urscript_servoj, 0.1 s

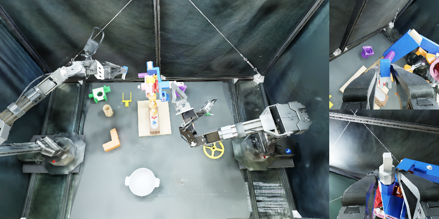R joints 4 3 25 -115 88 -155, 157 -57 385, 88 32 36, 37 2 -93, 24. L joints 51 -23 26 -52 33 22, 258 142 348, 36 -86 -37, -66 -51 55, 15. Camera -251 -6 1043, 43 -2 -90, -2 -100 2
servoj([0.0779, 0.0545, 0.4293, -2.0082, 1.5296, -2.7005]) # right
rq_move(154) # right
servoj([0.8978, -0.4089, 0.4546, -0.9029, 0.5826, 0.3782]) # left
rq_move(192) # left

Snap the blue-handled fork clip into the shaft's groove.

rq_move(178) # right
servoj([0.8813, -0.4318, 0.4964, -1.2423, 0.5380, 0.6341]) # left
rq_move(255) # left
